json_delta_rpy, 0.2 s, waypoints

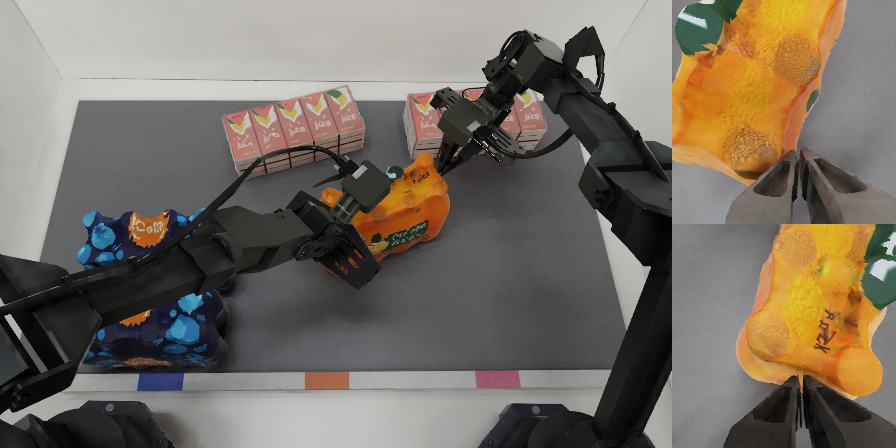R 423 -180 163, -33 40 -85, 72 69 5, 0. L 298 -32 154, 34 -37 -87, -74 -68 0, 0. Camera 5 -2 852, 42 -1 -91, 0 -100 1

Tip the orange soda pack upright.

{"right": {"position": {"x": 28.6, "y": -6.1, "z": -9.4}, "rotation": {"roll": 2.0, "pitch": -3.8, "yaw": -3.0}}, "left": {"position": {"x": 14.6, "y": 15.4, "z": -2.6}, "rotation": {"roll": 0.1, "pitch": 0.4, "yaw": 0.5}}}
